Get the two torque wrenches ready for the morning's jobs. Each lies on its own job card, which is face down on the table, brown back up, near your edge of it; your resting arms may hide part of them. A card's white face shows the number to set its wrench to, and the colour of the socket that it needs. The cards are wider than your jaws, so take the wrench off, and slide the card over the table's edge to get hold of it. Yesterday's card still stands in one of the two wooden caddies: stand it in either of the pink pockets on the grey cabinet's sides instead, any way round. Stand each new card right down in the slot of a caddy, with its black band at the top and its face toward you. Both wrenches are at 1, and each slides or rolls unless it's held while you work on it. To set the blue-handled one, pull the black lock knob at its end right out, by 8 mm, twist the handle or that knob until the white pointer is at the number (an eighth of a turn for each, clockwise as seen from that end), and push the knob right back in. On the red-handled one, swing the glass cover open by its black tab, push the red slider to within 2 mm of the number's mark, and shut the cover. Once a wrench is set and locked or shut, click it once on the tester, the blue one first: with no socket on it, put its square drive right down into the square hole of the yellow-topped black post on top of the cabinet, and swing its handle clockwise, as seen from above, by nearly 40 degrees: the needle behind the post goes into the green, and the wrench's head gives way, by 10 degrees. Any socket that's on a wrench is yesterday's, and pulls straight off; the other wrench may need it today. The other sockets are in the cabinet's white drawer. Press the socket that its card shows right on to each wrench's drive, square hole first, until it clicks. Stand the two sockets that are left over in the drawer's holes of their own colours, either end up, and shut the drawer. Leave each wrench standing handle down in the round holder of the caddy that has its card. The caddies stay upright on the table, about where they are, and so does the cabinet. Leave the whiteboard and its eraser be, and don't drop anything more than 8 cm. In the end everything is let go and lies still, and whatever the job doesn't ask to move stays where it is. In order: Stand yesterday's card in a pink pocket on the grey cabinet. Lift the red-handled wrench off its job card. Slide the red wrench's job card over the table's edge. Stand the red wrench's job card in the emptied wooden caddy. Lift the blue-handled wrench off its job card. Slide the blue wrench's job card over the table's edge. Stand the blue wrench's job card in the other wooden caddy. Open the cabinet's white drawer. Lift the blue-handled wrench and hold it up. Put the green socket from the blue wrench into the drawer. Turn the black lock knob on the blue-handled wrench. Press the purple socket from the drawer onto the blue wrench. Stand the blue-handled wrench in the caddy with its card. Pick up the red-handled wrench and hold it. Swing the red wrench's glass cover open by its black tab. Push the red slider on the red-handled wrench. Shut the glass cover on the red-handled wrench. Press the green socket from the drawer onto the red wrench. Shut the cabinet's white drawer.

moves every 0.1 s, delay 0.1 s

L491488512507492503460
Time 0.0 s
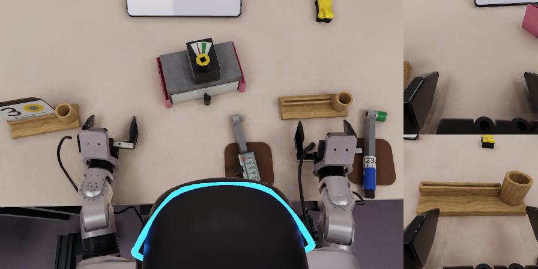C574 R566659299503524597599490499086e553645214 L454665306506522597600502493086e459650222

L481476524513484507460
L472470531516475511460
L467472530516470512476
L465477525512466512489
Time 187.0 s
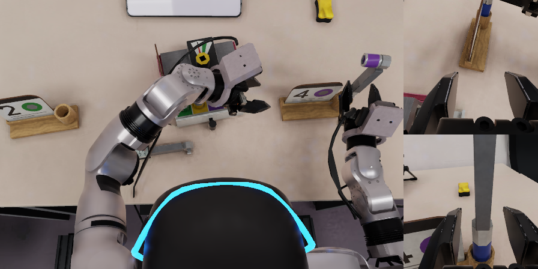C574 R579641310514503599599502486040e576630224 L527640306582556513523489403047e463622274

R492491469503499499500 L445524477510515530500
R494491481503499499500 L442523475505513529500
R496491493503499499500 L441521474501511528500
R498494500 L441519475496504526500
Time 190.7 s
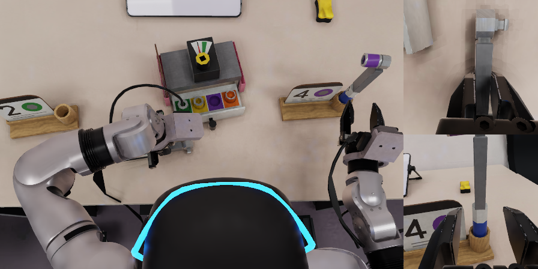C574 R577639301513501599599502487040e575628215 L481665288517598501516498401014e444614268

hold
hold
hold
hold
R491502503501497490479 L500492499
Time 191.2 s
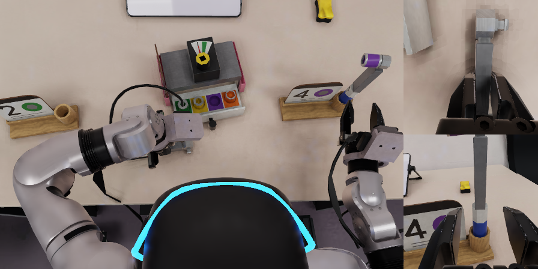C574 R577639301513501599599502487040e575628215 L481665288517598502516499401014e444614268

R482503507502494481479 L500483499
R471505509503491472487 L501475499
R466507509504490468500 L502472501
R461507507506488466500 L501474505506510497490
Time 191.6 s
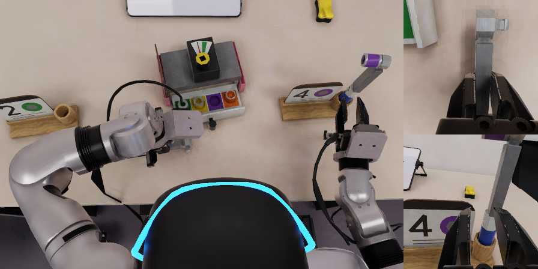C574 R571638303505494600598479494019e575629218 L481660288517599502516499401014e443611268

R458507506508486466500 L500477510513519495490
R454507503510484467500 L502476512518527493490
R452506501512483467500 L505474511520530492490
R449506498514480470500 L507468507522530490490
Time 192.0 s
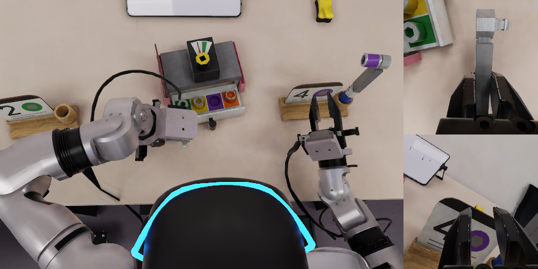C574 R557639305484484597581442504019e575632223 L479653291523597511496512401014e438605264

R447506496515478472500 L509464503522530489490
R445507492515475476500 L516458499521524482490
R443507488515473479500 L522454497519519475490
R443507484514469484500 L527453498512507467490
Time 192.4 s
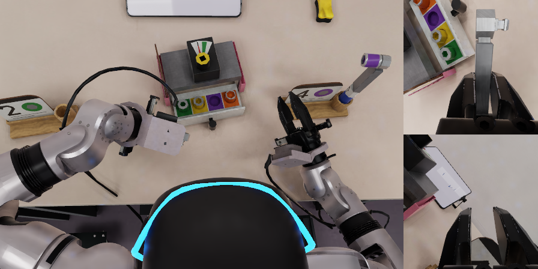C574 R540640305452474584557418507019e574634230 L480643292542587524472538412014e431601254

R444507480512467487500 L530453499507499462490
R448508476509464491500 L528456505502491460490
R450508474506463494500 L523460510499486460490
R455509473501463496500 L519464514496483461490
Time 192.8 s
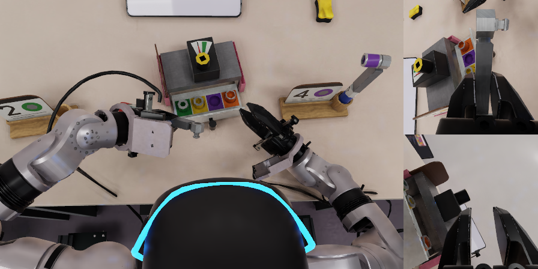C574 R522640299420472552539409511019e572634241 L489631292573561532494552415014e428601246

R459509472497464497500 L513467518494480462490
R470509480494472498500 L509471521493479464490
R478508489493479499500 L506474523492478465490
R488506502493488500500 L502477524492477466490
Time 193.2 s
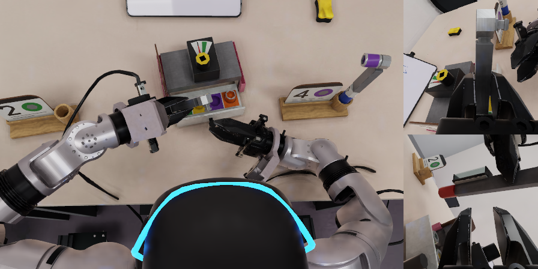C574 R509641293405475516529408526019e567634253 L495624297583529548536539415014e428605246

R493504511494494501500 L499479525492475466490
R498503510496499501500 L496482524493475467490
R500502506 L494484523494475468490
R500500502 L490488521494474468490
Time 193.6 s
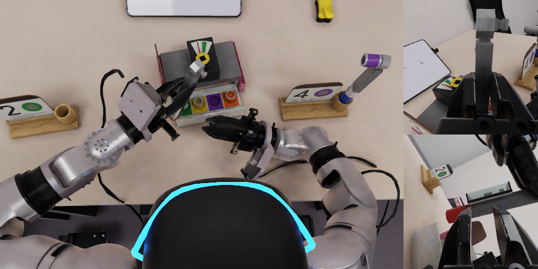C574 R506643295404475510527410533019e563634259 L496621305571504570570509429014e429614248

R500499502 L488491518494473468490
R499499502 L486496512493474469490
R499499502 L484498508493474470490e520533504
R499498502 L483501502492476470490
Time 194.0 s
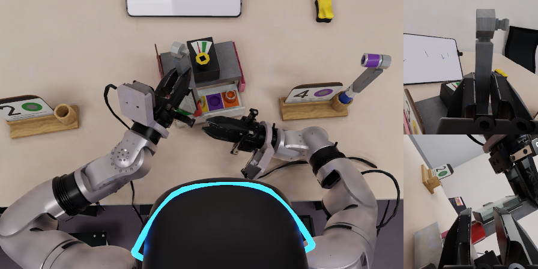C574 R506643295404475510527410533019e563634259 L494621311542491590586473457014e435627250

R500498502 L484504498492477469490
R500498502 L485507494491478468490
L485506492491479467490
L485508489490481467490
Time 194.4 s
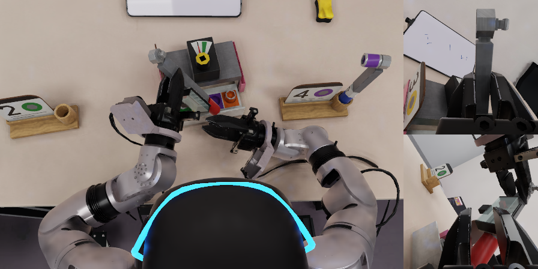C574 R506643295404475511527410533019e562633259 L491623310511493599576437487014e445639249

L485509487490482467490
L486508485491484467490
L488507485491485468490
L490508485491487470490e535515481
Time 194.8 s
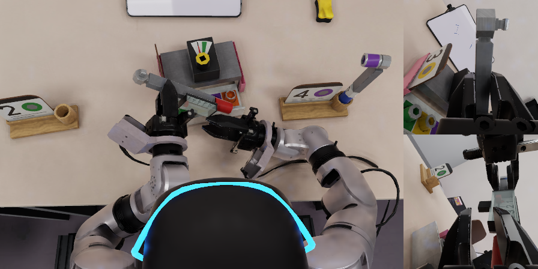C574 R506643295404475511528410533019e562633259 L486626307488508599545412513014e457647245

L493508484492489472490e536513479
L494509484492490474490
Re501498501 L499502490497495484490e517503492
L497503490496494483490
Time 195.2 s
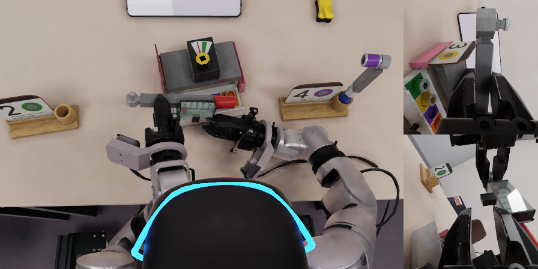C574 R506643295404475511528410533019e562633259 L483630302478526594511405529014e468651239

L500502493497497489490
L501499495499498493490
L502497498
L503497498
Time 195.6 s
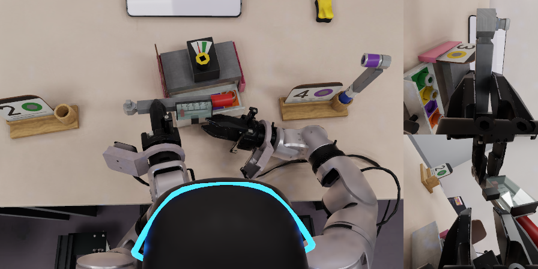C574 R506643295404475511527410533019e562633259 L482631301476532592499406533014e471652238

L504497498
L504497498
L504497499
L503498499
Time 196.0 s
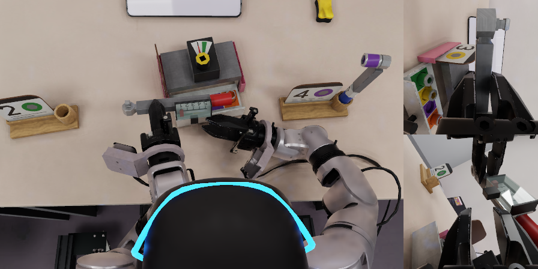C574 R506643295404475511528410533019e563633259 L482630300476532592498405532014e471652238

L502499500
hold
hold
hold
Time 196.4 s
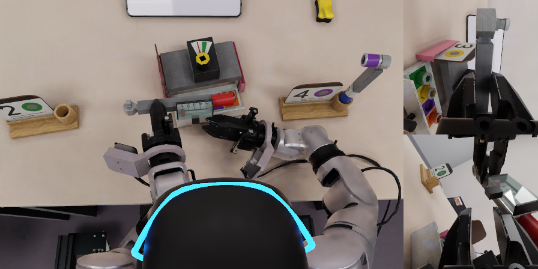C574 R506643295404475511528410533019e562633260 L482630300477531592498405532014e471652238

hold
R494499503499497501500
R487498506499494503500
R485500505499495502500
R487503501498497499500
R493502499
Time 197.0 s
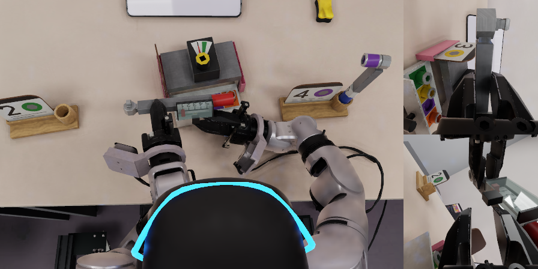C574 R502641297404471506529411535019e558632264 L482630300477531592498405532014e471652238

R496500500
R499498493
R500496487
R499490485
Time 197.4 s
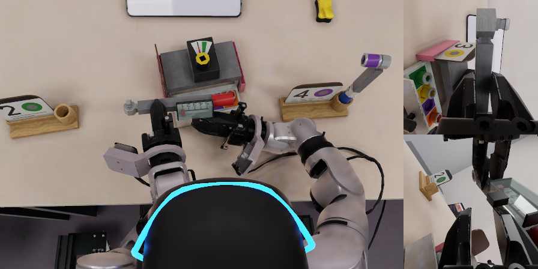C574 R501642296404473506527411536019e558633263 L482630300477531592498405532014e471652238

R498485487
R498483488
R499482490
R499480493
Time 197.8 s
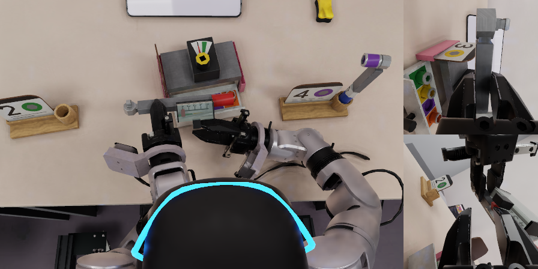C574 R502638291404473506527411536019e564633258 L482630300477531592498405532014e471652238

R499480495
R499479498
R500480500
R500481503
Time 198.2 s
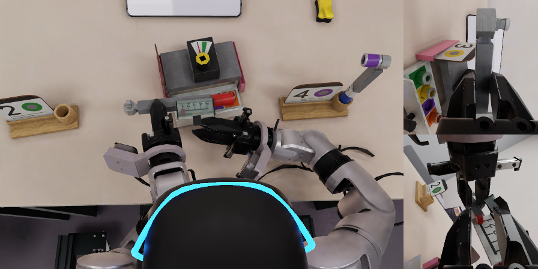C574 R502632290404473505527411536019e568631256 L482630300477531592498405531014e471652238

R499482506
R499488506
R500494505
R500498502
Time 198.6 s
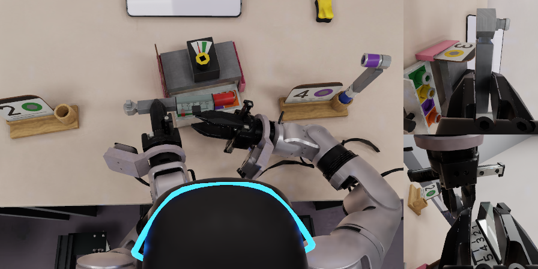C574 R502627291404472505528411537019e569629257 L482630300477531592497405531014e471652238

R500499502
R506503500501502499500
R512508499500503497500
R511509500500506491500
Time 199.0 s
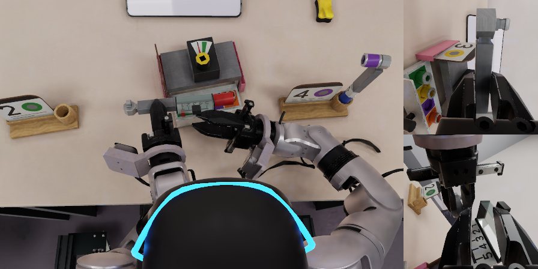C574 R503627291404473506528411537019e570628257 L482630300477531592497405531014e471652238

R505507500500508487500
R501504503500510484500
R499503504499511484500
R499504505499511483500
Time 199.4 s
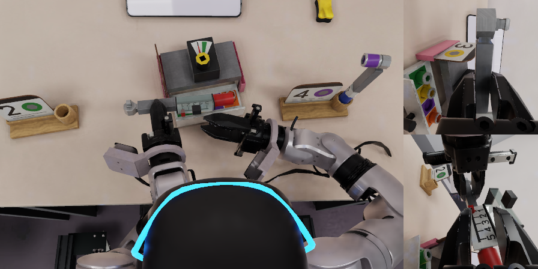C574 R505630291402489516516408535019e575624252 L482630300477531592497405532014e471652238

R500504505499511483500
R499504506499510485500
R497504506499510486500
R489504508499507491500
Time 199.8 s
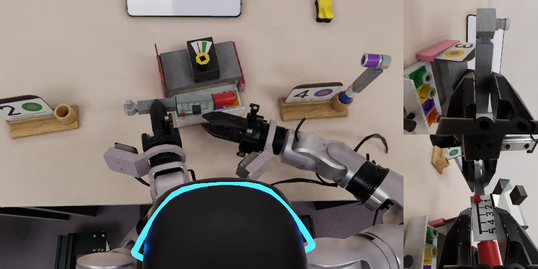C574 R505631292404509528501406535019e578619250 L482630300477531592497405532014e471652238

R483503509500504495500
R487503507
R496504503
R501503501
